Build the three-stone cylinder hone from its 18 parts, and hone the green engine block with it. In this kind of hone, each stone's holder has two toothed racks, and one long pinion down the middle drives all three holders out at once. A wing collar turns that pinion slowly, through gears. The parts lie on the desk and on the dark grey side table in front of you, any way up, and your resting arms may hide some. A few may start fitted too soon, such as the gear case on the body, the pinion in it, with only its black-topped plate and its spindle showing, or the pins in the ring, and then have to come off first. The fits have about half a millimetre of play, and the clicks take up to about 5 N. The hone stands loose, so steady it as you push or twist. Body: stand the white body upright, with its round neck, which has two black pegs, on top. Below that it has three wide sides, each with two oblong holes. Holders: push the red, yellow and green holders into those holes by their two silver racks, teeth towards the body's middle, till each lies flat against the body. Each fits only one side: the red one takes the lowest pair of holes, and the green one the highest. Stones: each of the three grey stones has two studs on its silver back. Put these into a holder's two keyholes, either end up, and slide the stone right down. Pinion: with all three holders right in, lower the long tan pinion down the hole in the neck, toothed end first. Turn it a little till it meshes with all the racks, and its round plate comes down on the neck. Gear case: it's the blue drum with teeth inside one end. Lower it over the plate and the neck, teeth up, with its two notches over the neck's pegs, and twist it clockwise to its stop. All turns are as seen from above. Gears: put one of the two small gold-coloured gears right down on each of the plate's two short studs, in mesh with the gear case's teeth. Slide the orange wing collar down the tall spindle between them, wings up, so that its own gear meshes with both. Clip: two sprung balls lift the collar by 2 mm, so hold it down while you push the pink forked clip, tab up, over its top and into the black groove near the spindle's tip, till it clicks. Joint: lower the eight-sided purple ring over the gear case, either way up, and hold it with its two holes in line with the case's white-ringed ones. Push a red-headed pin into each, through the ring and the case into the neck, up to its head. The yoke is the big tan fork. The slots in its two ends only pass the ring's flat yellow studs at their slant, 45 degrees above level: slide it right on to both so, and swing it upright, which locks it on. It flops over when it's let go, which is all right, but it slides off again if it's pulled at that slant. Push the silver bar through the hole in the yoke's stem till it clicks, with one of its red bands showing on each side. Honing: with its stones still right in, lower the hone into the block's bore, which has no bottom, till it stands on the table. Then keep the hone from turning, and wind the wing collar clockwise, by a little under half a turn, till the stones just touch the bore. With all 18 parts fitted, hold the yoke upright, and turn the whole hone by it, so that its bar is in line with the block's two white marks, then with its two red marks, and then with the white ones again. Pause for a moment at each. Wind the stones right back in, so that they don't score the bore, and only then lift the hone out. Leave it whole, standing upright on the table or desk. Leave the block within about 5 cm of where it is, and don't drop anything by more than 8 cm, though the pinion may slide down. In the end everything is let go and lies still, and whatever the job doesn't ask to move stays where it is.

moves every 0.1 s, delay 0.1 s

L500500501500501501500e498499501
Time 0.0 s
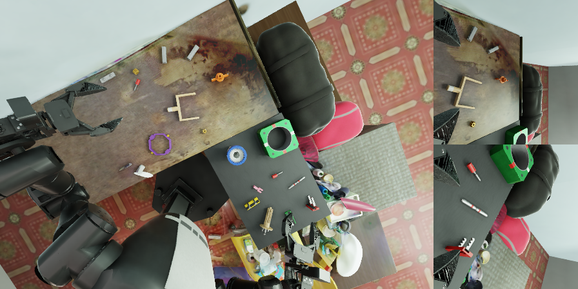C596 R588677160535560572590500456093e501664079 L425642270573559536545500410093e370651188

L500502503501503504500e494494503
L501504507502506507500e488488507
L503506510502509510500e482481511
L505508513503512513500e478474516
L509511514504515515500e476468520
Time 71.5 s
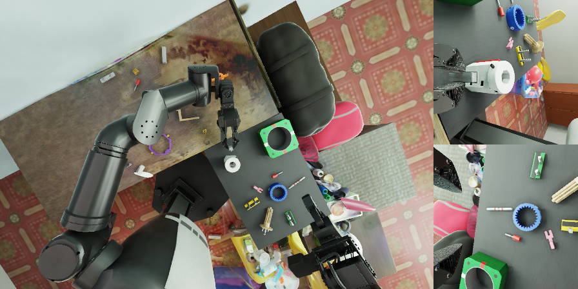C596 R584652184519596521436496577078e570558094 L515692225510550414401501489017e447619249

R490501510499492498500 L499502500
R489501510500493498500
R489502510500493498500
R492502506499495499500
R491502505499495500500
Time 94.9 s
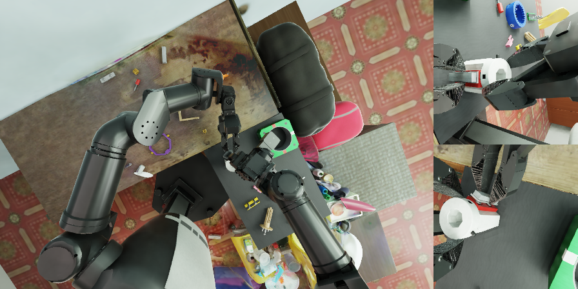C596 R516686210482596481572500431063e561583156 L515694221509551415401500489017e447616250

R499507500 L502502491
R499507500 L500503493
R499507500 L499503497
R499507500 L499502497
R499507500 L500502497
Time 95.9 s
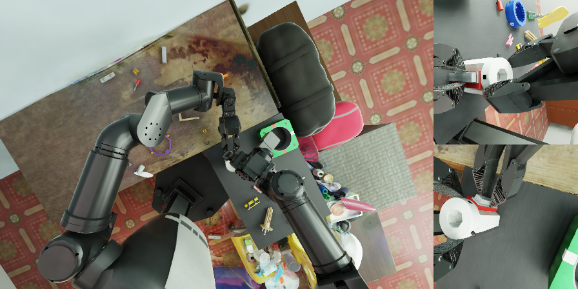C596 R516686210482596481572500431063e561583156 L516696219509550414401500490017e448618249

R499507500 L500503498
R499507500 L500503498
R499507500 L500503498
R499507500 L500503498
R499507500 L499503498
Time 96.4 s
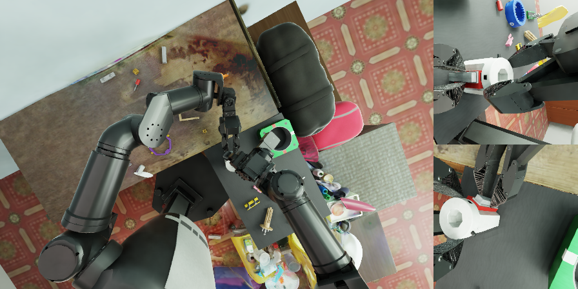C596 R516686210482596481572500431063e561583156 L516696219508550414400500491017e449619248

R499507500 L499503498
R499507500 L500503498
R499507500 L500503498
R499507500 L499503498
R499507500 L499503498
R499507500 L500503498
R499507500 L500503498
R499507500 L499503498
R499507500 L499503498
R499507500 L500503498
R499507500 L500503498
R500503500 L500501499
R500500501 L500500500
R500501501500500500514 L500500500500500500514
R500501501500500500510 L500500500500500500507
R500501500500500500508 L500500500500500500505
hold
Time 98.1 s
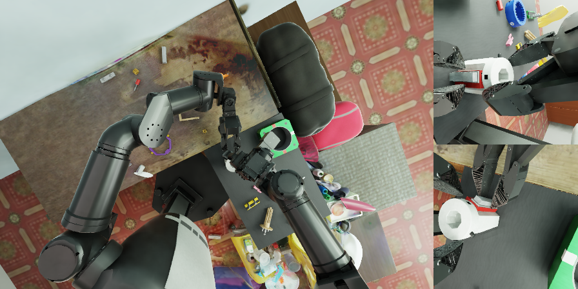C596 R516686211482596481572500431071e561583156 L516696219508550414400500491023e449619248

hold
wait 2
R501496501 L500498503
R502491502 L499495507
R503487503 L499493511
R504484505 L499492513
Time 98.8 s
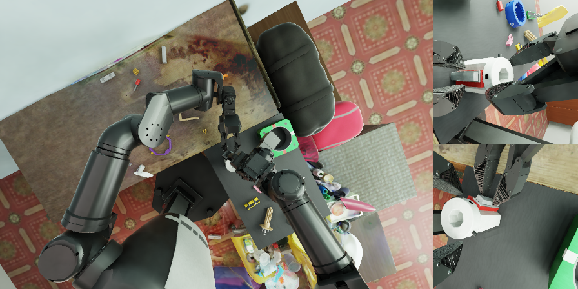C596 R516685210482596480573499431072e561583156 L515695221508550414400500491023e449619249

R503487504 L500493510
R503491503501503499500e505500494 L497493508
R503492500501504499500e507500492 L494490507
R500493497500503500500 L492488508
R501493497500503500500 L491489508
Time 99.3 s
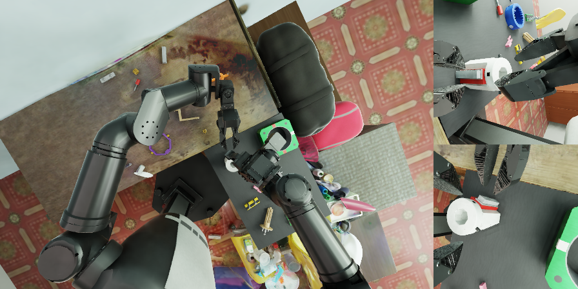C596 R518680211482597481570499428072e563581154 L514691225509550414400500490023e447617250

R502494498500504500483 L490490505500500501500
R502495497500504499483 L490490503
R502497496500504499486 L490489503
R502497495500504499495 L490489503
R503497495500505499500 L490489503500500501500
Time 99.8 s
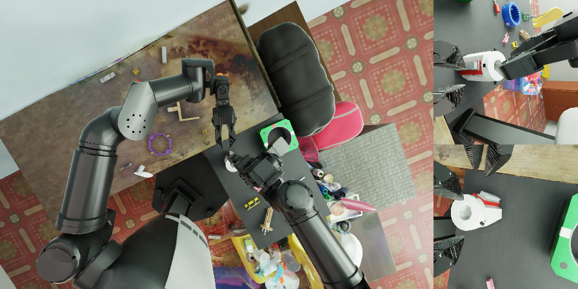C596 R519679209482597482564498423056e565579151 L509685227508550414400500490023e442611253

R502497495500505499500 L490489502
R502498496500503500500 L493493502
R501498496500503500500 L493493501
R502499496500504499500 L491491499
R502499495500505499500 L490489500
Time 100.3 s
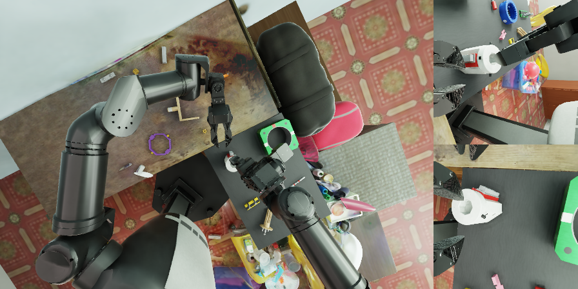C596 R520678207482597483558497419055e566577148 L505681228508550414400499490023e437606255

R502499494500505499500e506499491 L490489500
R503498494500505499500 L490489500
R501498495501504500500 L490488499
R500498495501504500500 L490488499
R501498496500504499500 L492491500
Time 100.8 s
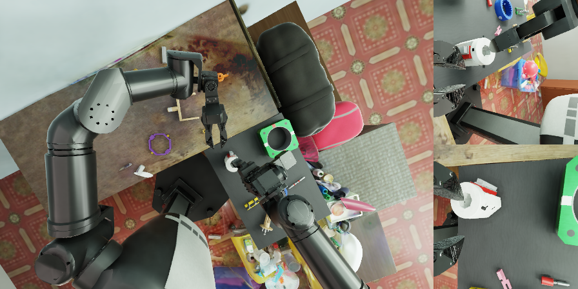C596 R521678204482597486550497414055e568576144 L500675228508550414400499490023e431600257

R503499493500506499500 L492491499
R504499491500509498500 L491490497500500499500
R505499488499510498500 L491489497
R503498490500508499500 L492490498
R504498489500509498500 L496495499
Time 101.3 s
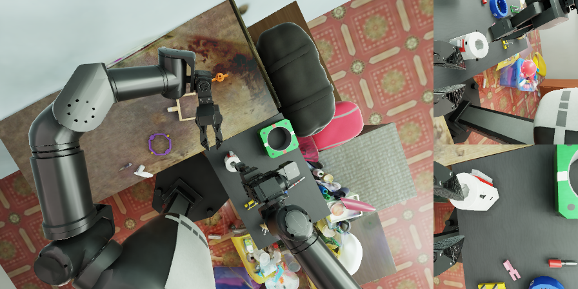C596 R523678200482598488538495407055e570574140 L496670227508550414400500490023e425596258

R505498487500511498500 L498499500
R505498487500512498500
R506499487500512498500
R505499486500512498500
R505499486500512498500e500489491
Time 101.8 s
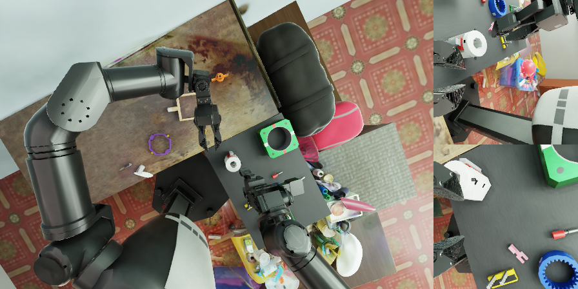C596 R526678194484598491516494402055e572571134 L495669227508550414400500490023e424595258

R504498487500511498500e499489492
R507498487500512497500
R505498487500512498500
R504498487500511498500
R504498488500512498500
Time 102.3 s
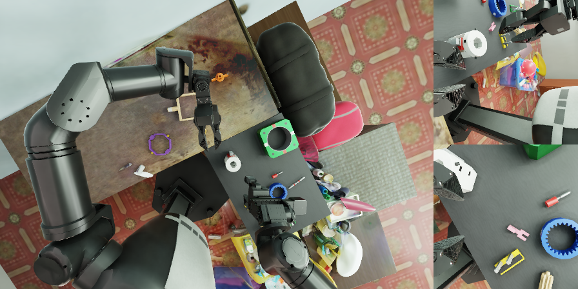C596 R529679187486599494493493400055e573568129 L495669227508550414400500490023e424595258

R504498488500512498500
R504497488500511498500
R504497488500511498500
R504498489501512498500
R504498489501512498500
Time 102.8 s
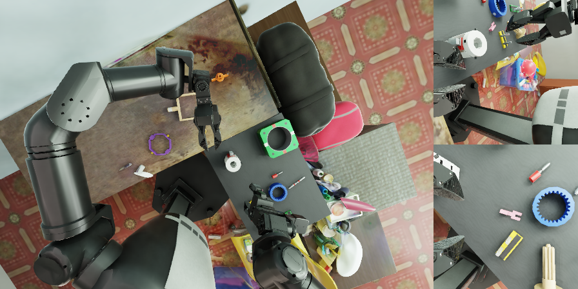C596 R532678180490599497471494405055e574568125 L495669227508550414400500490023e424595258

R503499488500512499500e501499493
R503499488500511499500e501498494
R506500488500511498500
R505501489500512498500
R504503489500512498500
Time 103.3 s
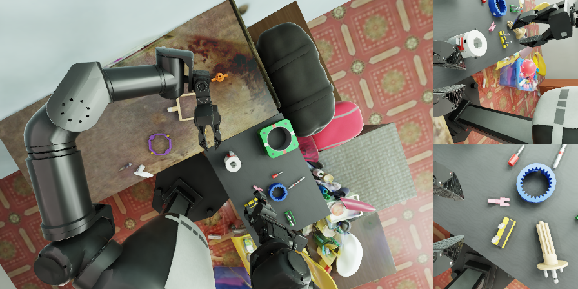C596 R535679174493600499450495414055e575569122 L495669227508550414400500490023e424595258

R502502494500507499500
R502503495500506499500
R504505494501508499500
R503505492500509499500
R503505492500509499500
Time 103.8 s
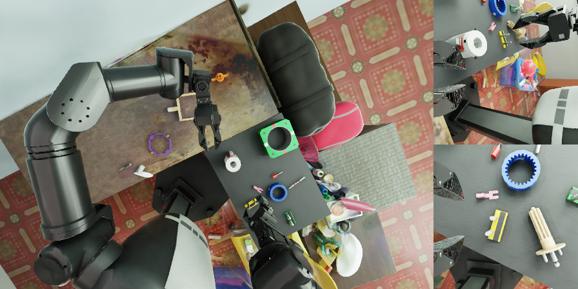C596 R537681169496600500437497422055e576572120 L495669227508550414400500490023e424595258

R503504495500506500500
R503505495499505500500e499497498
R503505495500505499500e499496500
R504504495500505498500
R503503496500505499500
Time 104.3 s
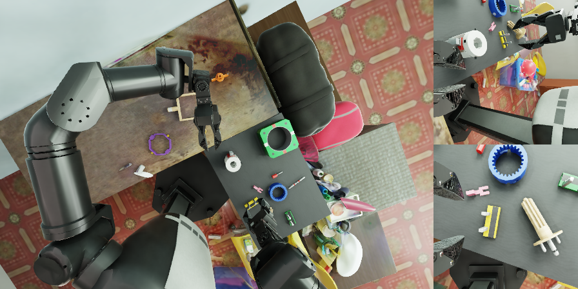C596 R538684166497600500429498429055e577572119 L495669227508550414400500490023e424595258

R502503497500504500500
R502504497500504500500
R501504497500504500500
R501503497500504500500
R501502497500503500500
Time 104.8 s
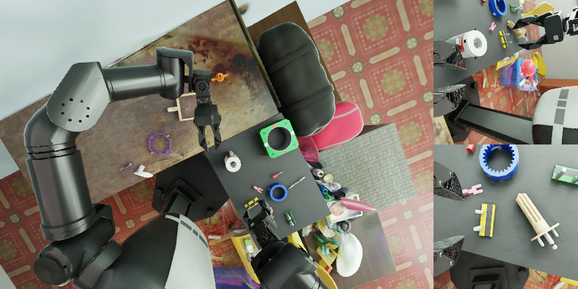C596 R539685164498600500425499434055e577573118 L495669227508550414400500490023e424595258

R501502498500503500500
R501502499
R501502499500502500500
R501502499
R501502498500502500500
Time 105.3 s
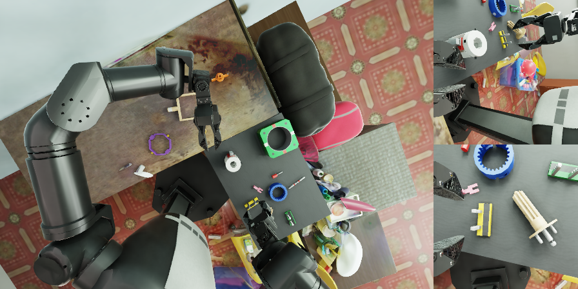C596 R540686163499600500422499437055e577574117 L495669227508550414400500490023e424595258

R501502498500502500500
R500502498499502500500
R500502499500502500500
R501502499500502500500
R500502498500502500500
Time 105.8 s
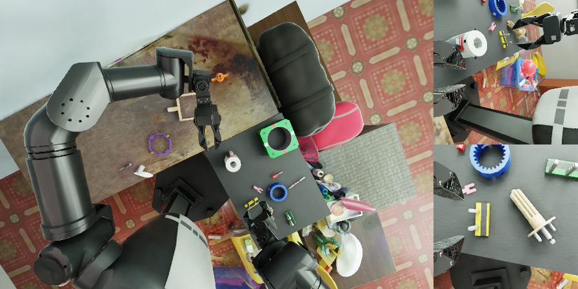C596 R540687162499600500421500439055e578574117 L495669227508550414400500490023e424595258

R500501498500502500500
R500501498500502500500
R500502499500502500500
R500501499
hold
